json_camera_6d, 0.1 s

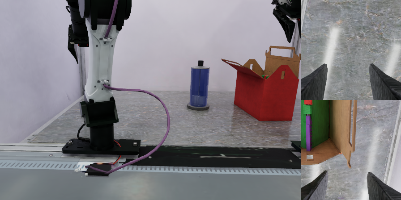R 501 -223 788, 18 65 74, 97 -25 -2, 41. L -235 -148 809, -14 58 80, 98 -5 21, 44. Camera 300, 0 -96 -26
{"right": {"position": [0.501, -0.223, 0.788], "rotation": [-0.177, -0.720, 0.672, 0.967, -0.253, -0.017], "gripper": 0.041}, "left": {"position": [-0.235, -0.148, 0.809], "rotation": [-0.159, -0.815, 0.558, 0.977, -0.048, 0.208], "gripper": 0.044}}

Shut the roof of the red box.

{"right": {"position": [0.509, -0.214, 0.799], "rotation": [-0.143, -0.724, 0.675, 0.981, -0.191, 0.003], "gripper": 0.040}, "left": {"position": [-0.235, -0.148, 0.809], "rotation": [-0.159, -0.814, 0.558, 0.977, -0.049, 0.207], "gripper": 0.044}}
